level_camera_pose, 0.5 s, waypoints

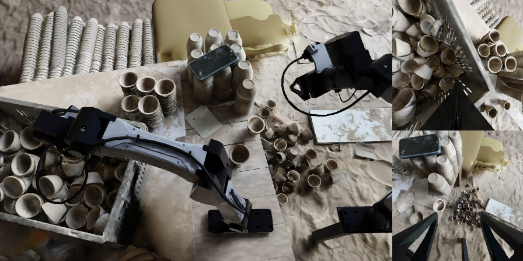R 304 679 496, -32 81 50, 87 4 49, 77. L -259 664 308, -20 87 45, 62 -24 74, 0. Camera 914, -2 89 45, 100 2 0
R576670374468581550587504549077 L435666327480587545562476574000

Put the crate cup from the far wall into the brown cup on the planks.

R590670367477584548591502541078 L429673325486583553554461575030
